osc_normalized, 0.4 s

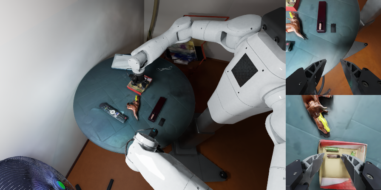R 454 -233 35, 0 0 -100, 89 -45 0, 53. L 367 176 85, -16 -34 -93, -90 44 0, 41. Camera 398 336 753, 3 -57 -82, -100 -5 0

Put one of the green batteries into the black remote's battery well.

[0.012, 0.060, 0.011, 0.002, -0.002, 0.004, -0.37, 0.000, 0.000, 0.000, 0.000, 0.000, 0.000, -0.02]
